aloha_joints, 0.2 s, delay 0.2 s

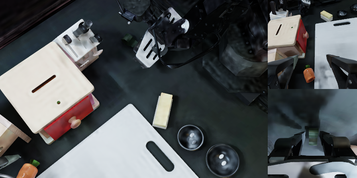R joints -30 -8 71 -90 24 129, 187 -301 21, 55 15 -82, -28 96 -1, 29. L joints 10 -7 55 -5 -14 19, 74 74 119, 15 -81 -56, -98 -3 -21, 61. Camera -110 -25 697, 30 -25 -92, -65 -76 0
[0.180, -0.120, 0.955, -0.087, -0.243, 0.337, 1.00, -0.523, -0.138, 1.232, -1.568, 0.412, 2.246, 0.48]

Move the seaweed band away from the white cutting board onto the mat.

[0.180, -0.120, 0.955, -0.087, -0.243, 0.337, 1.00, -0.442, -0.585, 1.260, -0.831, 0.621, 1.497, 0.46]
